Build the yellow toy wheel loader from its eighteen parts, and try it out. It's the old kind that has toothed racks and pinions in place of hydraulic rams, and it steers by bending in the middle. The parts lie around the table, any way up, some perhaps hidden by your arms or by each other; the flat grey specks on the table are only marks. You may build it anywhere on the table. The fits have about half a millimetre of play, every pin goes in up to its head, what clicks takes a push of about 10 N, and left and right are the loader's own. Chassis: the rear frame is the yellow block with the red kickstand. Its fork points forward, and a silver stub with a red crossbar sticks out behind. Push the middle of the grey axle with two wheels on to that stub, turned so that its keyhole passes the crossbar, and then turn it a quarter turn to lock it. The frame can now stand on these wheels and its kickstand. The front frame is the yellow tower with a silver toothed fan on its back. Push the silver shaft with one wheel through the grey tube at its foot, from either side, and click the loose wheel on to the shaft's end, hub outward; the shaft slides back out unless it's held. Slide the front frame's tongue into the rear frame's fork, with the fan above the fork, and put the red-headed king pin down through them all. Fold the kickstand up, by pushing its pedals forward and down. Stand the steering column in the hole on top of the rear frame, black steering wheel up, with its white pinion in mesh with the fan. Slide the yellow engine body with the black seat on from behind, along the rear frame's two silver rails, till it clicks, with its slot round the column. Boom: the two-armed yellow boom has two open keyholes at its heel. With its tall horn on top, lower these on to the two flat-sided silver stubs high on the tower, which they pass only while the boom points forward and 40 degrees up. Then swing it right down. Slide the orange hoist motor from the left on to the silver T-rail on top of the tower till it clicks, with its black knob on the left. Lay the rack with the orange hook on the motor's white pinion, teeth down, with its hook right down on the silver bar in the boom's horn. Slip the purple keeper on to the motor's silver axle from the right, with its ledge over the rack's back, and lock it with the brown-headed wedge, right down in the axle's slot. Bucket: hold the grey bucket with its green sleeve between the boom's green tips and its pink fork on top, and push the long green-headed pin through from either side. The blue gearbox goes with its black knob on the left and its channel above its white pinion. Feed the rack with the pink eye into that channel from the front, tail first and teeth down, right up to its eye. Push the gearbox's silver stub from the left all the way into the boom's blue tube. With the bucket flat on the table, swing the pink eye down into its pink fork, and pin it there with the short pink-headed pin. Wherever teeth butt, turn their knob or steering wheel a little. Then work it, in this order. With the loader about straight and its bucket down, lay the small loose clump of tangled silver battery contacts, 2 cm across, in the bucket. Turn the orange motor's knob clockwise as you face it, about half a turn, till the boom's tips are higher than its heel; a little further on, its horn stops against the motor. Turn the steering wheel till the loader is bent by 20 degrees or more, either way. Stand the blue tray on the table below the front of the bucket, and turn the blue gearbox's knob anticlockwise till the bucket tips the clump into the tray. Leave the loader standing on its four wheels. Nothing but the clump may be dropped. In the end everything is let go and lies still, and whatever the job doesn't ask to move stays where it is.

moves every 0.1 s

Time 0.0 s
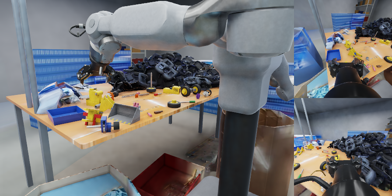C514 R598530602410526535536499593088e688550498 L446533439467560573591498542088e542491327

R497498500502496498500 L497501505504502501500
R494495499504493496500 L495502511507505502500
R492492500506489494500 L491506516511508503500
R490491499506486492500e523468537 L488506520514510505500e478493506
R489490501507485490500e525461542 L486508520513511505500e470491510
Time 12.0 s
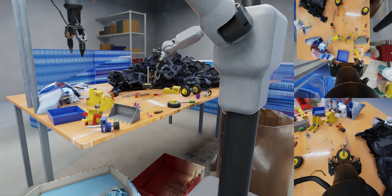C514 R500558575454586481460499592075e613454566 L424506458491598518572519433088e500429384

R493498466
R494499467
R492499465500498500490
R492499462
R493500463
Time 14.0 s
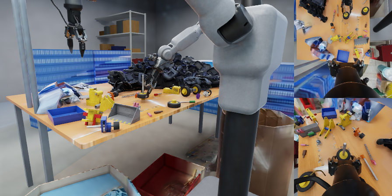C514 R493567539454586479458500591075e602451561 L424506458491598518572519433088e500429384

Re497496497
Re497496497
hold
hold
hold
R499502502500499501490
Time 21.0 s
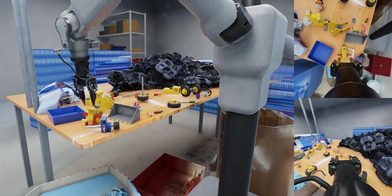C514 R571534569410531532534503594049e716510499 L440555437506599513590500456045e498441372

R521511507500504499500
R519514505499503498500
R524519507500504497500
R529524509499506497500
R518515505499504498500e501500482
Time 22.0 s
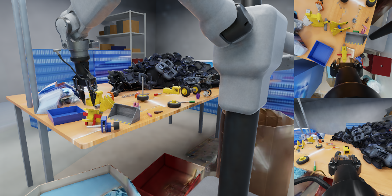C514 R589550573417537542546501589049e719507483 L440555437506599513590500456045e498441372

R508510502499502499500
R509510502
R507508501500501499500
R506507501500501499500
R505507501
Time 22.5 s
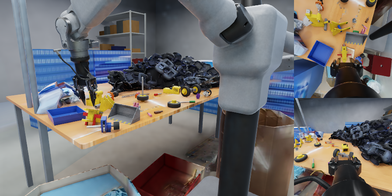C514 R592554574419539543547500588049e719507481 L440555437506599513590500456045e498441372

R505507501499502499500
R506507501
R503504500
hold
hold
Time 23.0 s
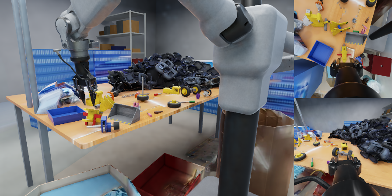C514 R594556575420540545549501587049e719506480 L440555437506599513590500456045e498441372

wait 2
L499505501501499499500
L499510502501499498500
L498508500
L498507500
L499507501
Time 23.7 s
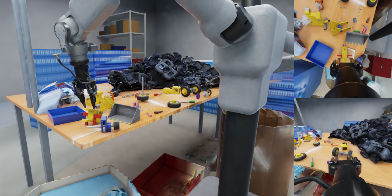C514 R594556575420540544549501587049e719506480 L440558438508599514590499456045e496443373

L500508500
L500507501
L501507501
L501507501
L501506501
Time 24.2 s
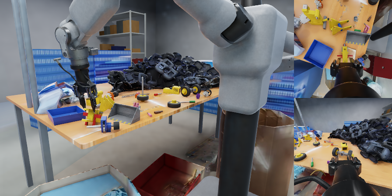C514 R594556575420540544549501587049e719506480 L440562438507599514590499457045e495444374

L501504500500500499460
L500501500500500500460
L499500499500499500467
L499500499500499500473
L499500499500500500473
L499499499500500500473
L499499499
L499500499
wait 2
R499495501501497498493
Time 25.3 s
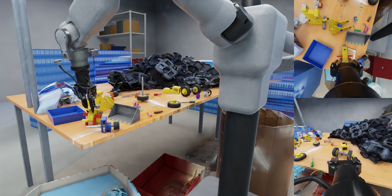C514 R594556574420540544548500588048e719506482 L440563438508599514590499457027e495445374

R498490502501493496493
R496486504501488493495
R496485506502486491500
R495485508502485490500
R495488508502485490500
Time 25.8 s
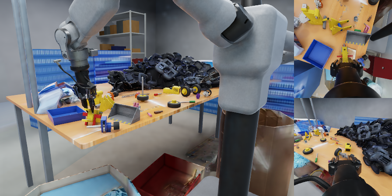C514 R591549576418551525526494596042e720500496 L440563438508599514590499457027e495445375

R495490509502485491500
R495494509502485491500
R495496510502485490500
R494497510502485490500
R494500510502486491500
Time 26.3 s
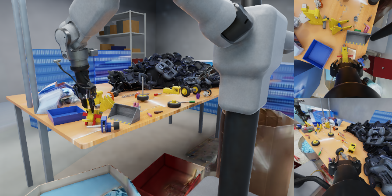C514 R588547578423564504496489599042e715492518 L440563438508599514590499457027e495445375

R494502510501486491500
R494504510501485490500
R493505511502485491500
R493507510502485491500
R493510509501485491500
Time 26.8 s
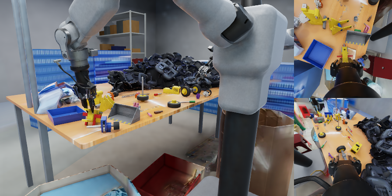C514 R584550582437576485467491594042e704485538 L440563438508599514590499457027e495445375

R492512509501485491500
R493515508501486490500
R494517506501487491500
R495515504501488493500
R497513503501491494500
